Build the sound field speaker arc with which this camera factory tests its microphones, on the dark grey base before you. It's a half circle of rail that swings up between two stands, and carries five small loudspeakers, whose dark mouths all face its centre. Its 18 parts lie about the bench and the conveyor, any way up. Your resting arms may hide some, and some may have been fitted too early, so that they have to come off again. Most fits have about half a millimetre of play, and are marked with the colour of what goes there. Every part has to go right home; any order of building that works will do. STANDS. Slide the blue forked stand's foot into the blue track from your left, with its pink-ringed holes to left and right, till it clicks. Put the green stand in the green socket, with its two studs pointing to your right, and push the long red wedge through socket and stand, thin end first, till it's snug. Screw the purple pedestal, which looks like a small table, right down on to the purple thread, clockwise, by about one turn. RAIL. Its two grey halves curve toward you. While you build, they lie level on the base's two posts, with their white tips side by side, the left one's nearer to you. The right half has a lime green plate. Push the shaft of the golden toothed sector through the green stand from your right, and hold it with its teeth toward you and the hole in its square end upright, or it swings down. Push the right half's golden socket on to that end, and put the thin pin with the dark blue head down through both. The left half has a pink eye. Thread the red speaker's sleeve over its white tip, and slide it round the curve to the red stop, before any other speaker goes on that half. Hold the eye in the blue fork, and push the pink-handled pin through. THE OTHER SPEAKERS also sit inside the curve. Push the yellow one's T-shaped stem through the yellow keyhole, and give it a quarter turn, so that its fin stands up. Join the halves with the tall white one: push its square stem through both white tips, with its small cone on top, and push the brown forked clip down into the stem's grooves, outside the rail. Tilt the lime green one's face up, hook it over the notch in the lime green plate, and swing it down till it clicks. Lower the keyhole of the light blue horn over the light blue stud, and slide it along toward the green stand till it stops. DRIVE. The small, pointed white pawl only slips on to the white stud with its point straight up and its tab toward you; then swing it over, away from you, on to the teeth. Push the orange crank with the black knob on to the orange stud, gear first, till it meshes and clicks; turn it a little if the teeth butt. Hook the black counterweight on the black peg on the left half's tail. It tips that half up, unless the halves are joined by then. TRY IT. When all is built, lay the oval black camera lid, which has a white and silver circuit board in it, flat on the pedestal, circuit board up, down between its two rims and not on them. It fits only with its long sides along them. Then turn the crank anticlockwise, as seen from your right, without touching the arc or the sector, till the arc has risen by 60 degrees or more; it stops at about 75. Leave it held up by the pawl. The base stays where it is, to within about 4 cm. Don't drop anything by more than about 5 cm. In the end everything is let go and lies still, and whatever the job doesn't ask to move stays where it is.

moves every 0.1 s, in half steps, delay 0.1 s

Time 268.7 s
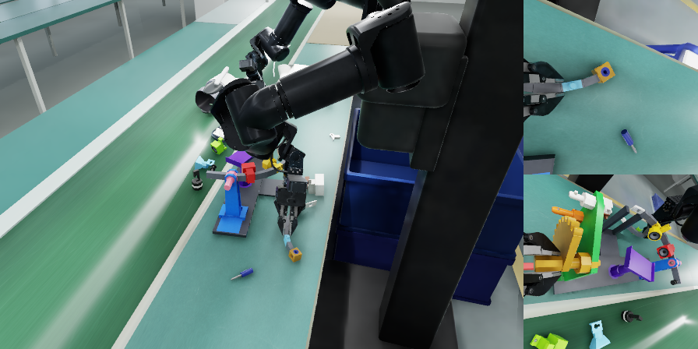C535 R496659573503569428404521516020e550560603 L519689452490588454401490502012e496590432

R497498489
R497500487
R497500482
R500500500
R500500500
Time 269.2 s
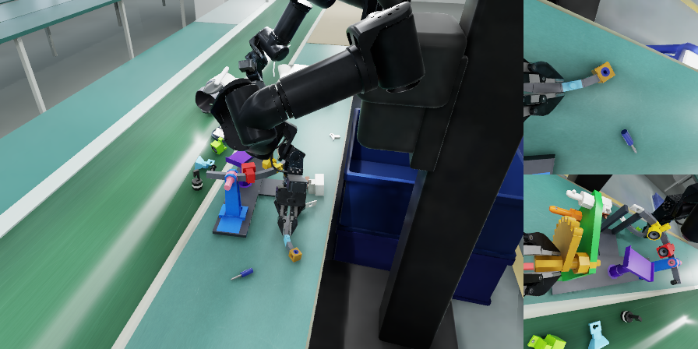C535 R496659572503569428404521516020e550559603 L519689452490588454401490502012e496590432

hold
hold
hold
R499498496502502499490
R500496494504502499490
R498496491
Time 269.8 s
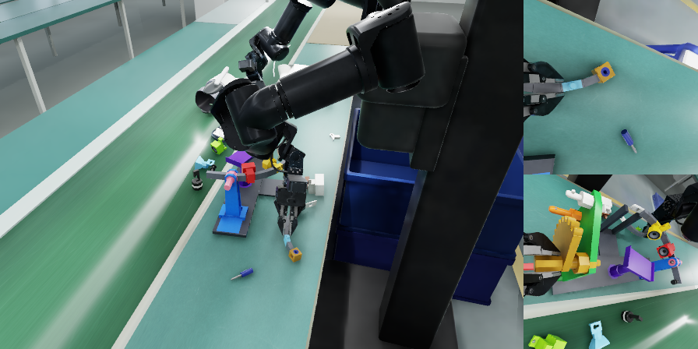C535 R496659572503570428404521517020e550558603 L519689452490588454401490502012e496590432

R498496491
R498498491
R499496489504500499490
R497496487
R497496487500500500490
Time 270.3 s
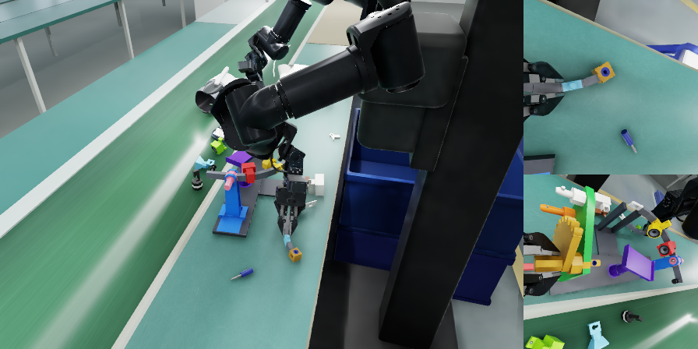C535 R496659570503572430404521518020e549556602 L519689452490588454401490502012e496590432

R498500493
R499500498
hold
hold
hold
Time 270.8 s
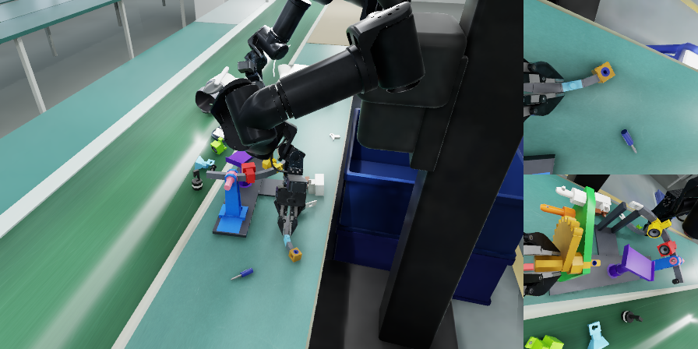C535 R496659570503572430404521518020e549556602 L519689452490588454401490502012e496590432

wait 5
L500470500
L500440500
L494456500
L492486500
hold
hold
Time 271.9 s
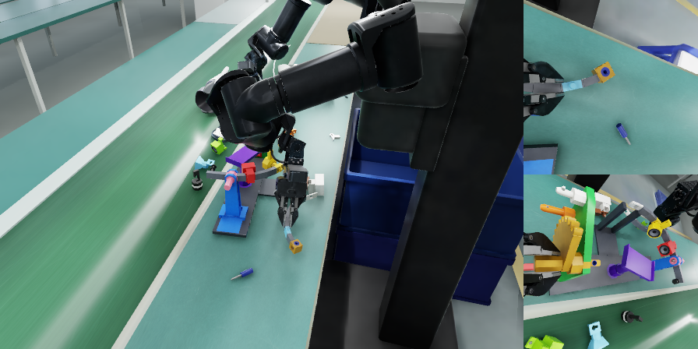C535 R496659570503572430404521518020e549556602 L519682452490589455401490502012e494584431

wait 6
L500456500
L500410500
L495388503
L493388502
L494388500
L491388502
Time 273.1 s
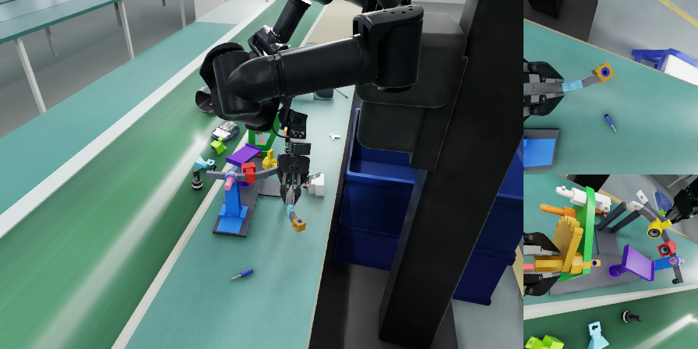C535 R496659570503572430404521518020e549556602 L520660452492588454400491501012e490569428

L493388502
L493388502
L493388502
L491388504
L491386504
